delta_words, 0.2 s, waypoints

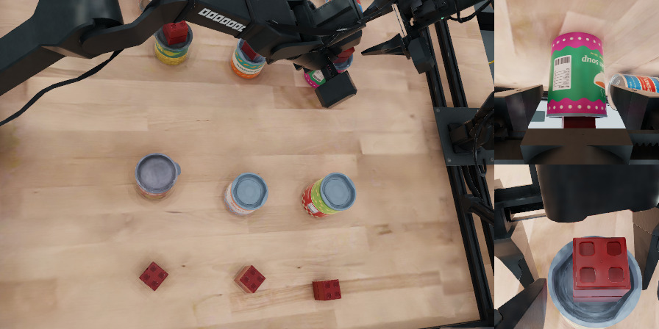R 358 560 416, -67 72 -17, -24 1 97, 52. L 331 640 409, 68 67 30, -41 1 91, 79. Camera 697, 25 93 28, 97 -26 0

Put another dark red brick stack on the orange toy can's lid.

R right 2 up 33 near 13 ccw 1 tipleft 1 open 28 L left 16 up 26 near 7 close 1
